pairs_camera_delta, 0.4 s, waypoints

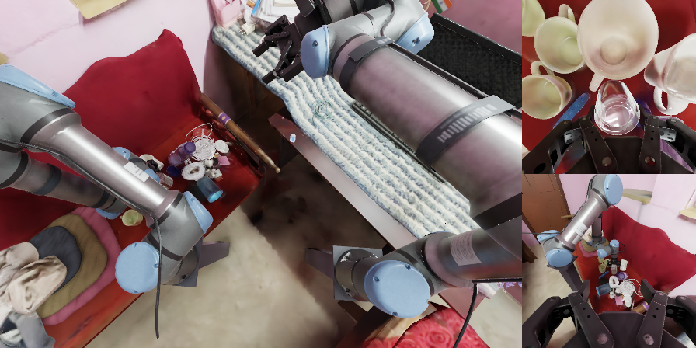R -4 -260 506, -81 38 45, -26 -92 31, 81. L -512 26 1056, 4 30 95, -19 -94 30, 68. Camera 1074, -3 -30 -95

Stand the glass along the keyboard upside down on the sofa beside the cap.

R: position x=+0 y=+0 z=+0 rotation rx=+0.1 ry=+0.6 rz=+0.3 grip=+1 | L: position x=+0 y=+0 z=+0 rotation rx=-0.1 ry=+0.0 rz=+0.0 grip=-41
